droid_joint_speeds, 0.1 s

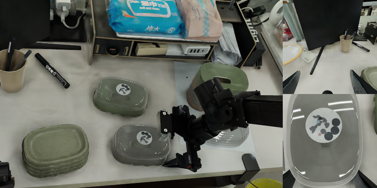R joints 19 102 55 -24 -26 -58, 307 -111 13, 8 50 -86, 99 -14 2, 87. L joints 1 2 1 -5 -6 2, 244 328 142, 98 13 -13, 12 -99 -4, 88. Camera -105 192 772, 59 -27 -76, -17 -96 21

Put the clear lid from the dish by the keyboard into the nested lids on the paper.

[-0.05, -0.04, 0.00, -0.04, -0.04, -0.06, 0.00, 0.00, 0.00, 0.00, 0.00, 0.00, 0.00, 0.00]
